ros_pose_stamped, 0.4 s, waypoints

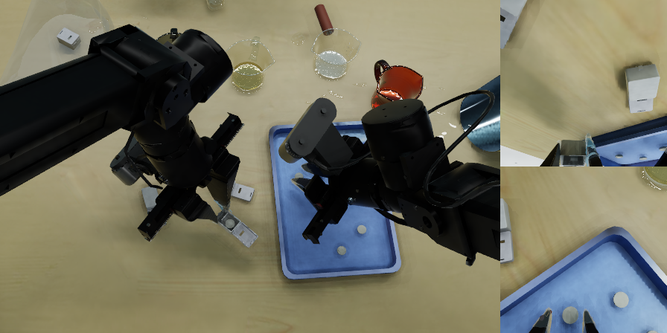R 286 -86 23, 38 56 -74, 82 -57 -1, 20. L 229 23 49, -26 -35 -90, 82 -57 -1, 18. Camera 2 12 711, 40 -4 -92, 0 -100 4
right_pose: {position: {x: 0.2864, y: -0.0858, z: 0.0230}, orientation: {x: -0.826, y: -0.431, z: -0.319, w: 0.174}}
right_gripper: {position: 0.0200}
left_pose: {position: {x: 0.2286, y: 0.0226, z: 0.0487}, orientation: {x: 0.864, y: 0.451, z: -0.200, w: 0.098}}
left_gripper: {position: 0.0177}

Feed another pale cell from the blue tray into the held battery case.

right_pose: {position: {x: 0.2879, y: -0.0867, z: 0.0124}, orientation: {x: -0.824, y: -0.430, z: -0.326, w: 0.172}}
right_gripper: {position: 0.0185}
left_pose: {position: {x: 0.2287, y: 0.0223, z: 0.0489}, orientation: {x: 0.864, y: 0.450, z: -0.201, w: 0.098}}
left_gripper: {position: 0.0073}
